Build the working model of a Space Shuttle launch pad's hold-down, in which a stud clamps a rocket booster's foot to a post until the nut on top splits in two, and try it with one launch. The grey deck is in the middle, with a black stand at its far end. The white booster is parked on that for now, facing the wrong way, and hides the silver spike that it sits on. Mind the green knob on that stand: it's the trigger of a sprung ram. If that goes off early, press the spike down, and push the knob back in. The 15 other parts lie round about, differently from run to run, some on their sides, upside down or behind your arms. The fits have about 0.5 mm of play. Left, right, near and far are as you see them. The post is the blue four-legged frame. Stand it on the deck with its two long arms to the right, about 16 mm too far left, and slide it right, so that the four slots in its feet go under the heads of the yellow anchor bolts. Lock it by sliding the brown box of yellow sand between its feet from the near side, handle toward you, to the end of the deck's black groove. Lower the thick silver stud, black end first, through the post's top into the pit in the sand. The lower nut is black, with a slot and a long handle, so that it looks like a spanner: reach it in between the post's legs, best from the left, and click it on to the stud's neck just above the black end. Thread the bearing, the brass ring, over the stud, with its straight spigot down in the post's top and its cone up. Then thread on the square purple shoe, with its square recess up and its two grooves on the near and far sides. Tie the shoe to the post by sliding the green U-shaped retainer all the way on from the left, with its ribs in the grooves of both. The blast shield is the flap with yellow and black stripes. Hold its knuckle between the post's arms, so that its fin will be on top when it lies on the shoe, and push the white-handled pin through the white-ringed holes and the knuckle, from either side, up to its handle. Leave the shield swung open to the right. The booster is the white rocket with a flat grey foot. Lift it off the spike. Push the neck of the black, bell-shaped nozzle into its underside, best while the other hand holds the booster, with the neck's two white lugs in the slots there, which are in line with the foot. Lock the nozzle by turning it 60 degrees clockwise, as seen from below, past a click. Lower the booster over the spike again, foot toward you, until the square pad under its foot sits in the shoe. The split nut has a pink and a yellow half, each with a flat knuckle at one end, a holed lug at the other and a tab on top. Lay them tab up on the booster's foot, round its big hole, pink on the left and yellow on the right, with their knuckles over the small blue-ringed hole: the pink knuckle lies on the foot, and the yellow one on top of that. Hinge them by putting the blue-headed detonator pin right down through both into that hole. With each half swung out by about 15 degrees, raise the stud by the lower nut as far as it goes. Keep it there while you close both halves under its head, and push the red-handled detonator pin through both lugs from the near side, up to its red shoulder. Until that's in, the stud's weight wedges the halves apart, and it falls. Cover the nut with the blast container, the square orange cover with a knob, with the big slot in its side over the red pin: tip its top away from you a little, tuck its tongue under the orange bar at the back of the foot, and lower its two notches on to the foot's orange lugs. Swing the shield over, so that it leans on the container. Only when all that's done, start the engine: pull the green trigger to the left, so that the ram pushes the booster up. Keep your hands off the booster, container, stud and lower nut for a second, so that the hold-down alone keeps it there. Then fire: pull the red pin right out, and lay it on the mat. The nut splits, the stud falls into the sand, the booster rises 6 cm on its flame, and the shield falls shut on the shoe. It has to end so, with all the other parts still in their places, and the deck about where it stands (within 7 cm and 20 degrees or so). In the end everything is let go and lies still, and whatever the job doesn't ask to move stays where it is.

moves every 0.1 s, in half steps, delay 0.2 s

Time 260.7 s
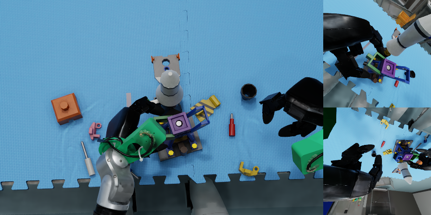C573 R554712307467593483423484561026e585680255 L500735311575566505509497400065e471717243

L500498500502500500505
L500498500502500500505
L500498500502500500505
L500498500500500500505
L488498499502500498505
L478500496502500498505
L476498496502502496505
L484496499500500496505
L488496497
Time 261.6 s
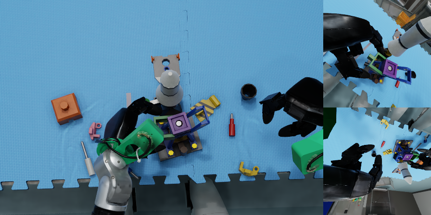C573 R554712307467593483423484561026e585680255 L498736311575566505509498400067e470717243

L486496497502500496500
L484498497
L482496499502500496500
L482496499
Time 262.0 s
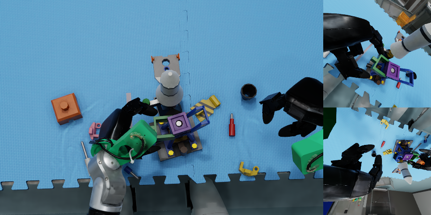C573 R554712307467593483423484561026e585680255 L496735310576565506509498400067e469717242

L488498497
L494498498
hold
L496498500
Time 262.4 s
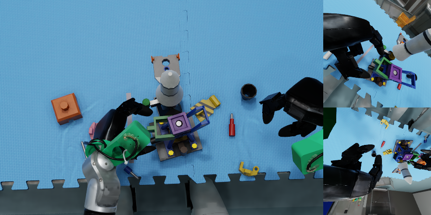C573 R554712307467593483423484561026e585680255 L493735310576565506509499400067e467717241

hold
hold
L498500500500500498460
L498500500500500498460
L500500498500500498467
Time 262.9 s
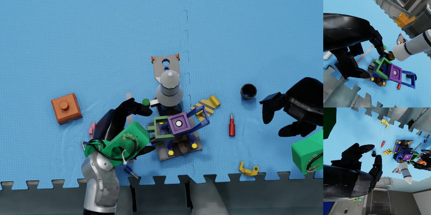C573 R554712307467593483423484561026e585680255 L493735310576564506509499400067e467717241

L500502498498500498483
L500500498498500500493
L500500500
hold
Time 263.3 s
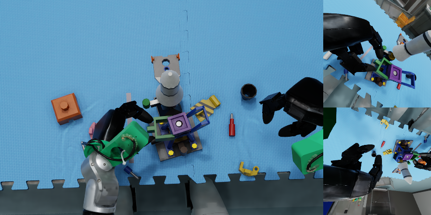C573 R554712307467593483423484561026e585680255 L493735310577564506509499400028e467717241

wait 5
L502500500
L504502500
L504502500
hold
hold
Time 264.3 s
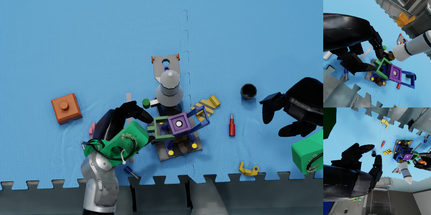C573 R554712307467593483423484561026e585680255 L493735310577564506509498400027e467717241

hold
L500500500502498500475
L500500500502498500475
L500498498500500500486
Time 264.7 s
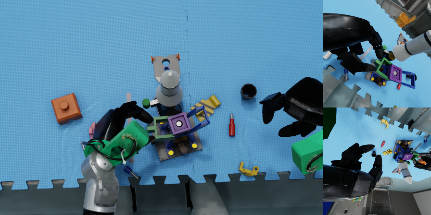C573 R554712307467593483423484561026e585680255 L493735310577564506509498400023e467717241

L500498498
hold
hold
hold
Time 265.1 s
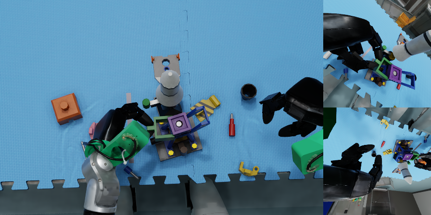C573 R554712307467593483423484561026e585680255 L493735310577564507510498401009e467717241

hold
hold
hold
L496500500
L488500499
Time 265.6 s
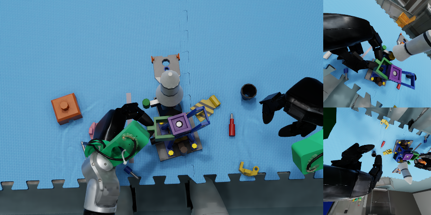C573 R554712307467593483423484561026e585680255 L493735310577564506510498400009e467717241

L486500497
L482500497
L472500498
L466500497
L464498497
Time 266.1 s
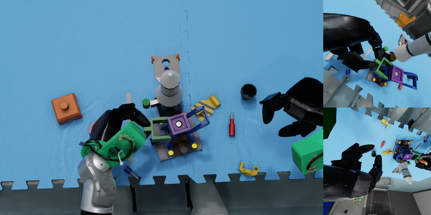C573 R554712307467593483423484561026e585680255 L491735310576564506509498400009e466717241

L476500498
L480500499
L480502499
L476502500
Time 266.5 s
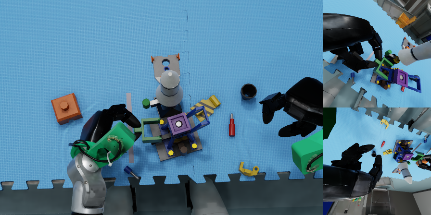C573 R554712307467593483423484561026e585680255 L486735309576564506509498400009e463717240

L478502500
L480502499
L478500498
L482502499
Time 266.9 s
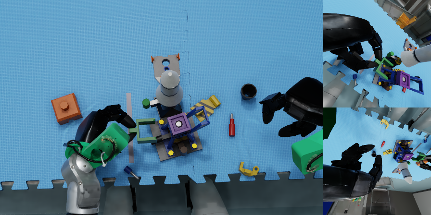C573 R554712307467593483423484561026e585680255 L484735309577564505508498400009e462717240

L488502501
L494502502
L494502502
L494500502
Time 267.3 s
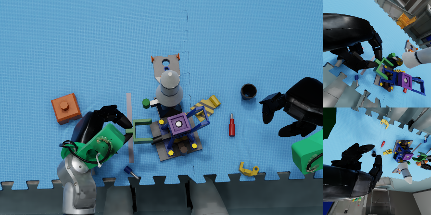C573 R554712307467593483423484561026e585680255 L482735309577564505508498400009e461717240

L494500502
L494500502
L494500502
L494500502
L496500502
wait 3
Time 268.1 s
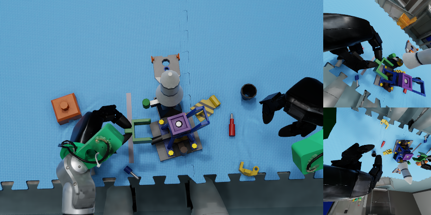C573 R554712307467593483423484561026e585680255 L481735309577564506509498400009e461717240

R481510507489510509536
R461522513481518519536
R447528518474524524528
R447530518472526526519
R445530518472528526513
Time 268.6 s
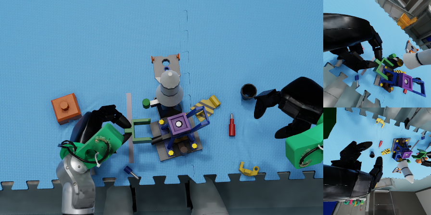C573 R550714309460589479428483567046e584683256 L481735309577564506509498400009e461717240

R445530518472528526509
R445530518472528526507
R446530520472528524506
R446530520472526524506
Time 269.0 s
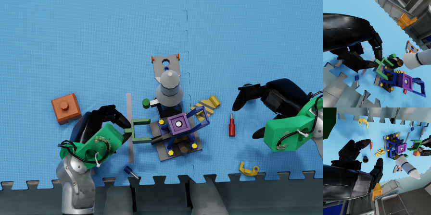C573 R540720312442577473443485581055e580688259 L481735309577564506509498400009e461717240

R446528520472526524506
R467520514481518515505
R471518510485516513505
R469518510487514513505
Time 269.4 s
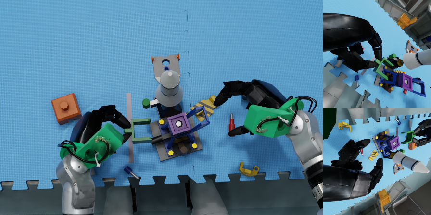C573 R531725315427562472459492591057e575694261 L481735309577564506509498400009e461717240

R463518509485512517505
R479514506487510509505
R480510502494506506505
R478508498498502502505
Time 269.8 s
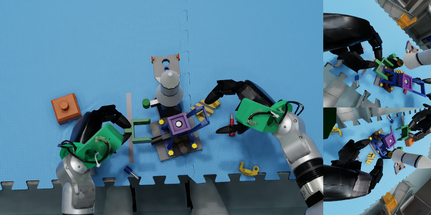C573 R527728317420553474468497595057e572697262 L481735309577564506509498400009e461717240

R476508496498500502505
R478510494498498502505
R478510494498498502505
R478510494498498502505
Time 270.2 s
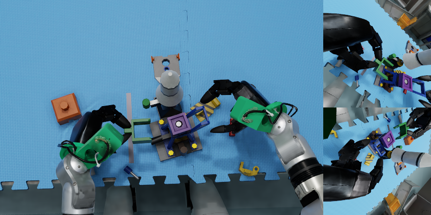C573 R524729318417551476471499596057e570699262 L481735309577564506509498400009e461717240

R482508495
R486506495
R490504495
R492504495
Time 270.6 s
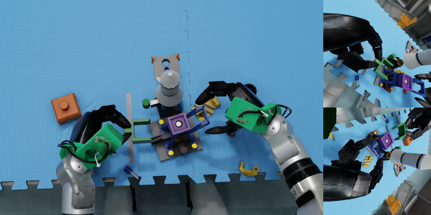C573 R522731318416549476472500596057e569700263 L481735309577564506509498400009e461717240

R492502495
R490502495
R490502495
R490502495
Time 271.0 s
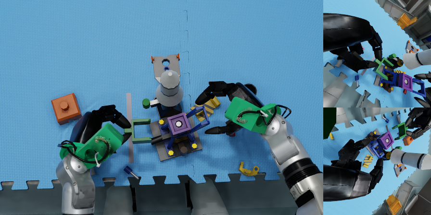C573 R522731318416549476472500596057e569700263 L481735309577564506509498400009e461717240

R492502495
R492500495
R492500495
R490500495
R492500495
R492500495
R482506493
R475510490
R477510490
R479512488
R479512486
R479512486
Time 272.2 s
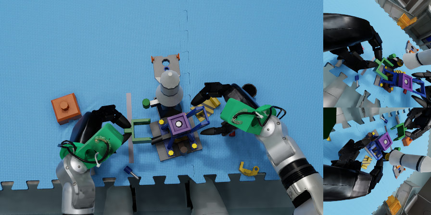C573 R519732317416549476473500596057e568701263 L481735309577564506509498400009e461717240

R481510489
R481510489
R479512488
R481512489
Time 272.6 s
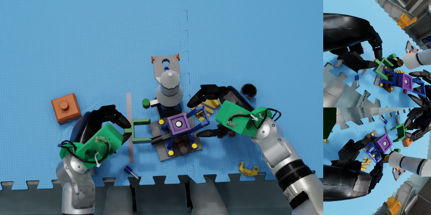C573 R517733316416549476473500596057e567701262 L481735309577564506509498400009e461717240

R485510489
R491506491
R491506491
R491504491
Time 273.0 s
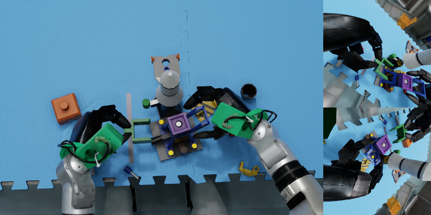C573 R516734316416549476472500596057e566702262 L481735309577564506509498400009e461717240

R490504493
R491504491
R493504491
R492504493
R492504493
R492504493
R491502491
R491502491
R491500491
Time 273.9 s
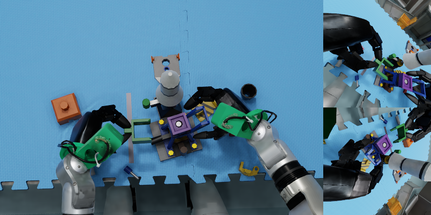C573 R516734316416549476473500596057e566702262 L481735309577564506509498400009e461717240

R490502493
R490502493
R491504491
R491504489502496496500
R491504491502496496500
R491504491502494496500
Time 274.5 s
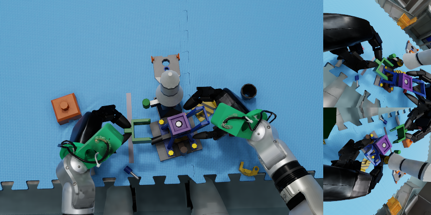C573 R516734316416549476473500596057e566702262 L481735309577564506509498400009e461717240

R493504491
R490504493
R490502493
R492502493
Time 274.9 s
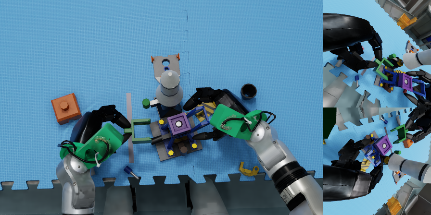C573 R515734315417550476472500596057e566702262 L481735309577564506509498400009e461717240

R490500493
R490500493
R490502493
R492500493
R492500493
R492500493
R490502493
R490502493
R492502495500496500460
R492500495500498500460
R494500496500498500460
R494500496502498500464
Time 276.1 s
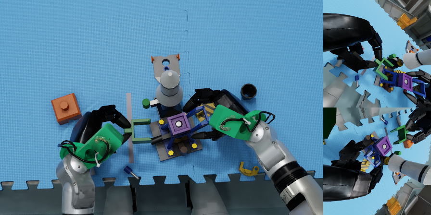C573 R515735315417550475472500596046e566702262 L481735309577564506509498400009e461717240

R494500496502498500464
R494500496502496500464
R494500496
R494500496
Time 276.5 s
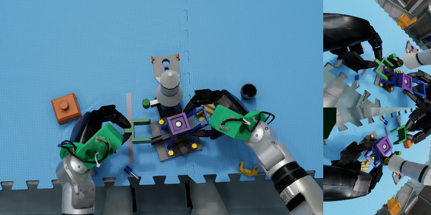C573 R515735315417550476472500596040e566702262 L481735309577564506509498400009e461717240

R494500498
R494500498
R494500498
R494500498
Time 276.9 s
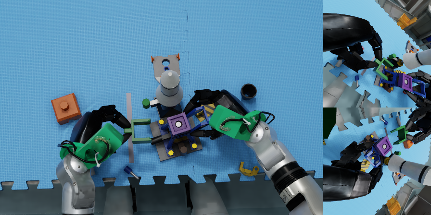C573 R515735315417550475472500596040e566702262 L481735309577564506509498400009e461717240

R494500498
R496500498
R494500498
R494500498
R496500498
R496500498
R496500498
R492500495500504500490
R490500495500512500490
R487500491500516500490
R485500491500516502490
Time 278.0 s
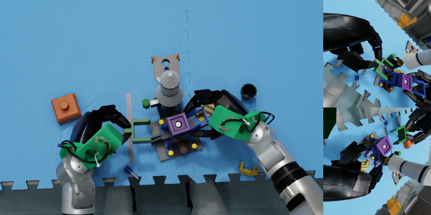C573 R515735315417551476473500596040e566703262 L481735309577564506509498400009e461717240

R483500489500516502490
R481502489500516502490
R479502486498516502490
R479502486498516502490
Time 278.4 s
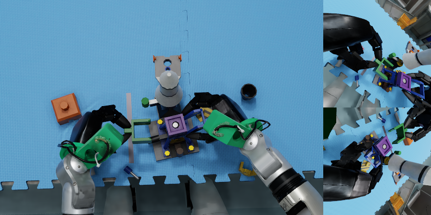C573 R513735314416552485482499598040e567704259 L481735309577564506509498400009e461717240

R479502486498516502490
R479502484498514502490
R483502487498508504490
R487502489
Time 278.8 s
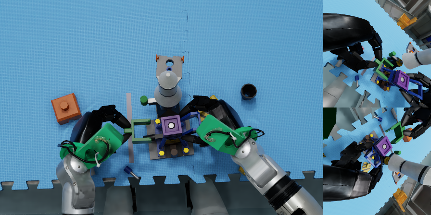C573 R511735313415552494492499600040e567706257 L481735309577564506509498400009e461717240

R491502491
R491502491
R491500491
R491500491
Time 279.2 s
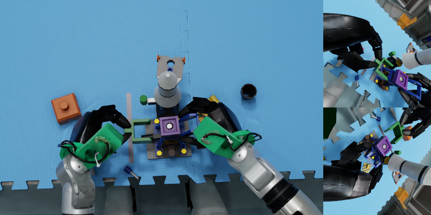C573 R511735312415552497495498600040e566707256 L481735309577564506509498400009e461717240

R491500491
R491500491
R491500491
R490500493
R492500493
R492500493
R492500493
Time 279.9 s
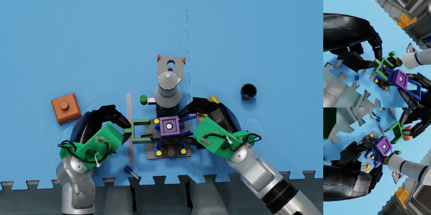C573 R511735312414552497496498600040e566707256 L481735309577564506509498400009e461717240

R492500493
R494500494
R494500496
R494500496
R494500496
R494500496
R494500496
R494500496
R494500496
R496500496
R496500496
R496500496
R496500496
R498502498
R498500498
R498502496
R498500496
R498500498
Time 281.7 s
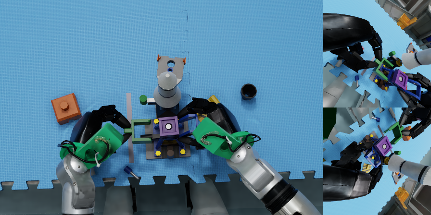C573 R510735312414551497496499600040e566707256 L481735309577564506509498400009e461717240

R496500498
R500502498
R502502500500500500490
hold
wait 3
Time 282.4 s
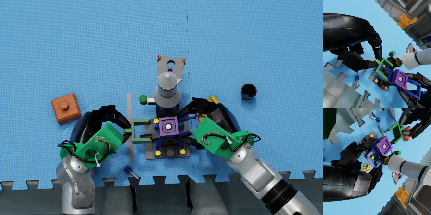C573 R510735312414551497496499600040e566707256 L481735309577564506509498400009e461717240

L504502500
L510502503500498498496
L516502503
L518504503
L516504503500498500496
L516504503500498500496
L510504503
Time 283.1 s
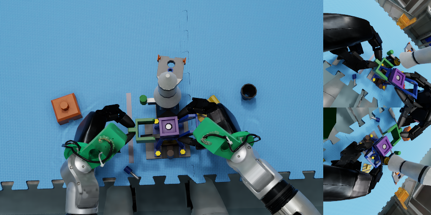C573 R510735312414551497496499600040e566707256 L484735309578562507510499401009e462717240

L506504500
hold
hold
hold
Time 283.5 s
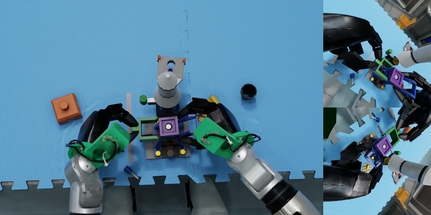C573 R510735312414551497496499600040e566707256 L485735310578562508511499401009e464717240

hold
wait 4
L500502500500498500496
hold
hold
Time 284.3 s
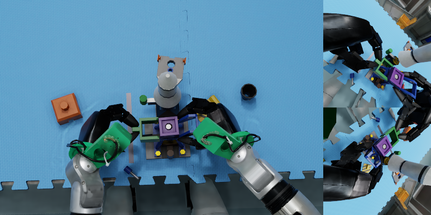C573 R510735312414551497496499600040e566707256 L486735310578562508511499401009e464717240

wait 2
L502500500
L506500500
L508500501
L508498501
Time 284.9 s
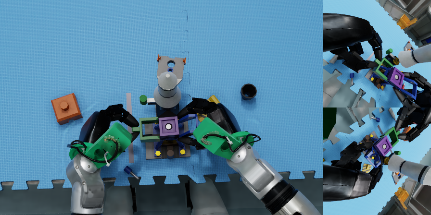C573 R510735312414551497496499600040e566707256 L486736310578562508512498401009e464717240

L508498501
L508498501
L508500501
L508500501
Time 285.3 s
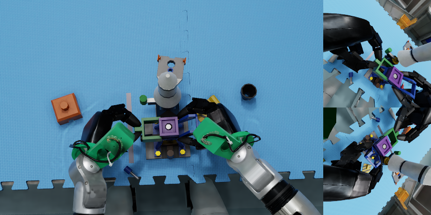C573 R510735312414551497496499600040e566707256 L487736310578562509512499401009e465717240

L506500500
hold
hold
hold
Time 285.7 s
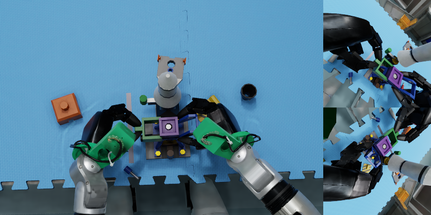C573 R510735312414551497496499600040e566707256 L487736310577563509512499401009e465717240

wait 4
L504498498
L506496498
L504496498
hold
hold
hold
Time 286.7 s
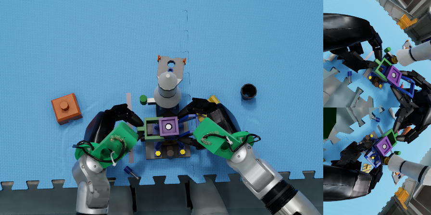C573 R510735312414551497496499600040e566707256 L488736310578562509513498401009e466717240

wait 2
L502498500
L504498500
L506500500
L508500501
L508498503
L510500501
L506500500
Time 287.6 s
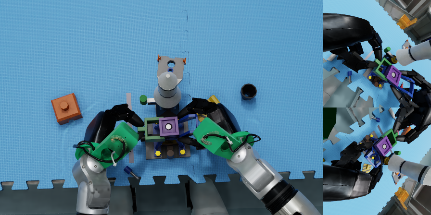C573 R510735312414551497496499600040e566707256 L488735310577563509513499401009e466717240

L504498502
hold
hold
L508500501
